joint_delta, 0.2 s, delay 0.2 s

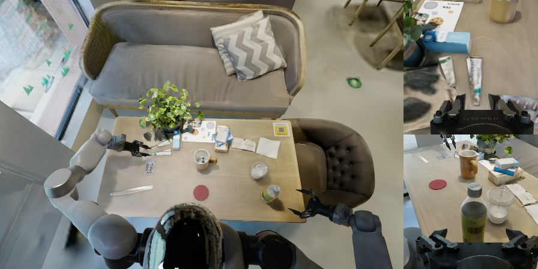R joints -145 30 81 93 43 21 -68, 220 -442 183, 41 70 -58, 87 -50 1, 99. L joints 10 -31 59 -56 -39 -16 61, 499 316 49, 9 -66 -75, -99 -12 -1, 40. Camera 12 -33 1296, 44 3 -90, 3 -100 -2

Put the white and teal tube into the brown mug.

R500500500500500500500501 L505495498519490496508501
